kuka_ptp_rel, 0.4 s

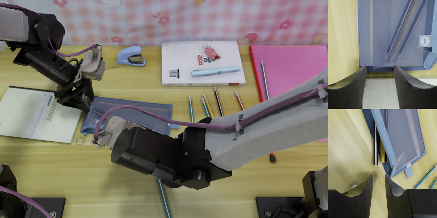R joints 82 96 46 -5 37 -1, 148 14 35, 65 37 -66, 75 -43 50, 19. L joints -7 103 60 -47 40 89, 286 190 23, -9 -64 -76, -99 11 2, 42. Camera -141 -5 590, 58 0 -82, 0 -100 0

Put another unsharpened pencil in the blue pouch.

R: PTP_REL {A1 -6.63, A2 -21.94, A3 -11.02, A4 -17.92, A5 2.42, A6 28.35}
R: GRIP(19.4)
L: GRIP(41.9)
